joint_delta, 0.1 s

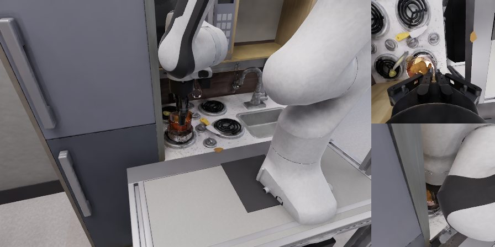R joints 8 -7 30 -165 11 158 80, 285 206 182, -1 1 -100, -99 13 1, 6. Camera -308 359 588, 79 -22 -57, -27 -96 0

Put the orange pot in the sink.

R504489498495504501499494
